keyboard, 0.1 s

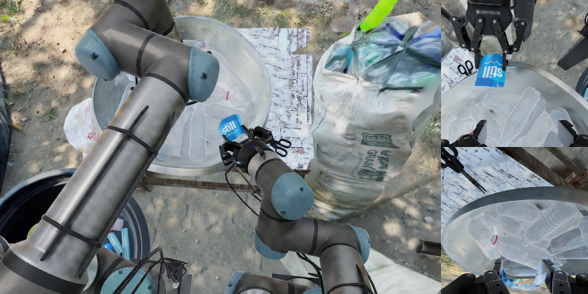R 11 760 344, -34 61 71, -89 4 -46, 54. L -102 663 399, 17 98 -14, -84 7 -53, 88. Camera 1498, -3 93 38, 100 4 0

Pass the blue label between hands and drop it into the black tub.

R> a4 r1 w3 q1 j1 x40 L> d4 f3 w2 k1 q1
